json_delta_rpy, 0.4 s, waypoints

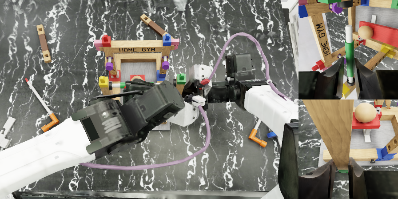R 321 -104 96, -2 96 -27, 100 2 0, 20. L 301 -3 226, 70 -20 -69, -71 -4 -71, 14. Camera 61 -27 803, 34 0 -94, 4 -100 2

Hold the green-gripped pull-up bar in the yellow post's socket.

{"right": {"position": {"x": -3.9, "y": 5.6, "z": -0.1}, "rotation": {"roll": 0.1, "pitch": 0.4, "yaw": 0.2}, "grip": 0.09}, "left": {"position": {"x": 0.2, "y": 0.4, "z": 0.1}, "rotation": {"roll": -0.3, "pitch": -0.1, "yaw": 0.1}, "grip": 0.00}}
